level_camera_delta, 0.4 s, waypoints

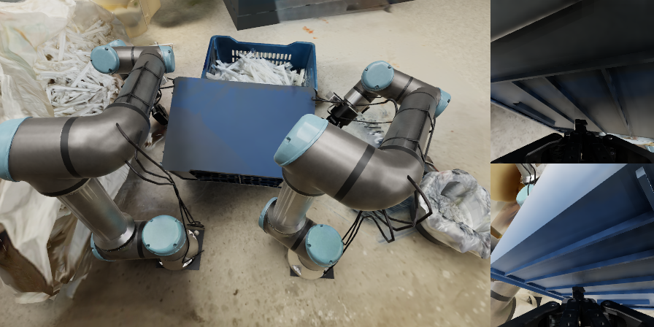R 258 766 515, -59 69 -41, -9 44 89, 0. L -248 779 576, 51 67 -54, 12 -67 -73, 0. Camera 1010, 2 87 49, 100 -2 0

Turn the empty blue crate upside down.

R497531498486500502500 L503532497486500501500
